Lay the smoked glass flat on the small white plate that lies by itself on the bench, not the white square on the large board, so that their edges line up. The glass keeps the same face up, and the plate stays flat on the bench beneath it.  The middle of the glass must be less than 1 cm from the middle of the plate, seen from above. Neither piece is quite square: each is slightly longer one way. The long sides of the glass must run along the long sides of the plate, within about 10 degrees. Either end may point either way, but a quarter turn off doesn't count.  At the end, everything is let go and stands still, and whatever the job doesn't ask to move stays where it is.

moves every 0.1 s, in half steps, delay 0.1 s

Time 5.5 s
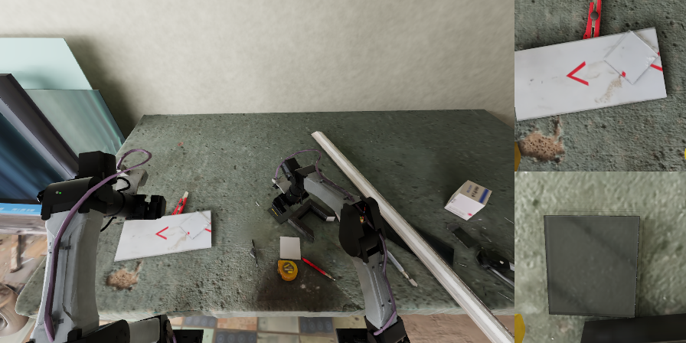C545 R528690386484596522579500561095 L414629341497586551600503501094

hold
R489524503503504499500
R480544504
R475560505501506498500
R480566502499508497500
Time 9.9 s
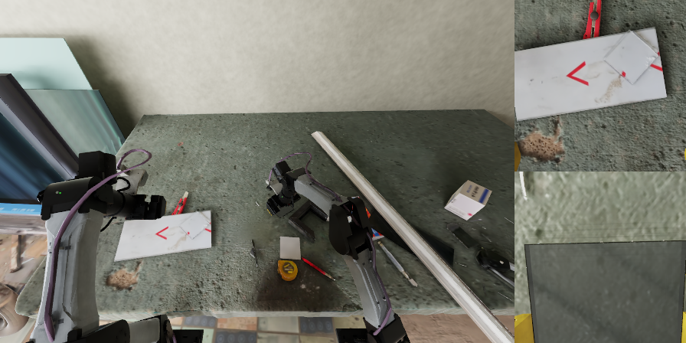C545 R522695389486597522582499558081 L414629341497586551600503501094

R510412421505538504500
R502408446515534507500
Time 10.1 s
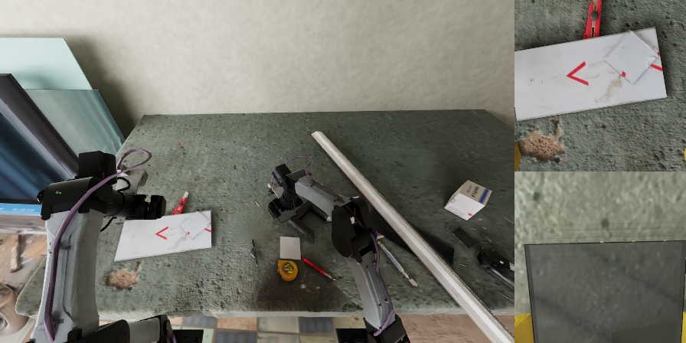C545 R525695380491598517586499550081 L414629341497586551600503501094

R499408456520536508500
R502420459524540510500
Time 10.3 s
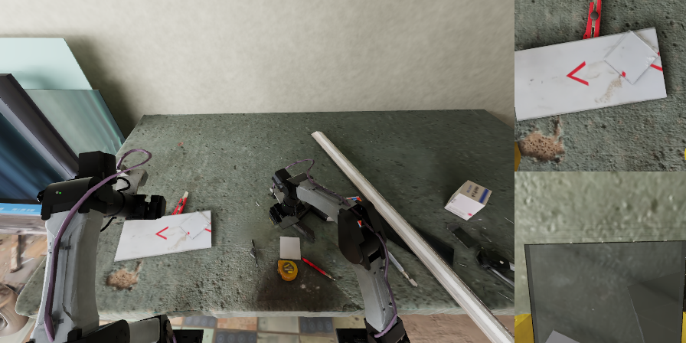C545 R526693374494599515589499545081 L414629341497586551600503501094

R503432465522534509500
R502438459520536508500
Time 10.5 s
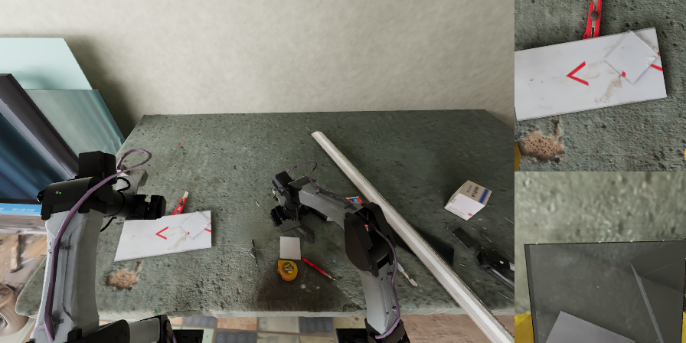C545 R527691367497598517593497536081 L414629341497586551600503501094

R499438462524540512500
R500442466522536511500
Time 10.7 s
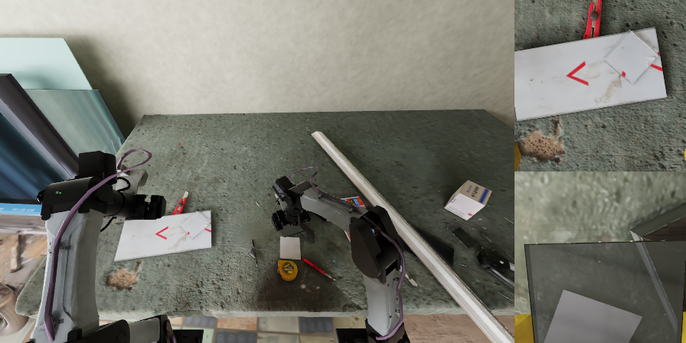C545 R528691363498598517595496531081 L414629341497586551600503501094

R499446464522536511500
R496450472522534511500
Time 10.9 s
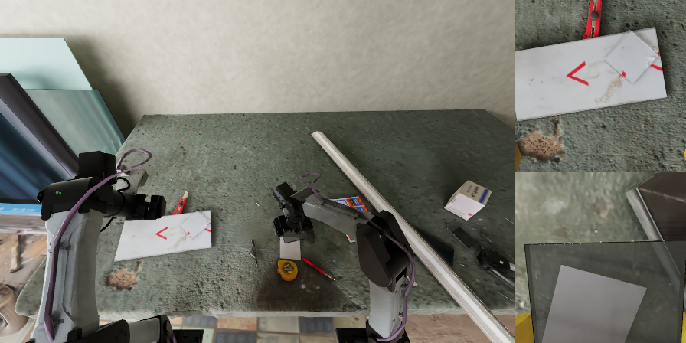C545 R530690356501598518598495521081 L414629341497586551600503501094

R501456471520534508500
R497454484520526508500
